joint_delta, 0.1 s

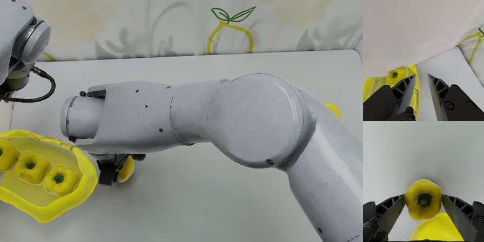R joints -2 -115 -42 -54 -76 -56 -10, 352 181 54, 0 0 -100, -98 21 0, 63. L joints -1 -40 21 -74 -163 -6 80, 487 402 162, 5 43 -90, 92 -37 -13, 25. Camera 86 51 833, 43 -2 -90, -5 -100 0

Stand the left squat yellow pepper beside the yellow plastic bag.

R498498499502499500497480 L500500500500500500500501
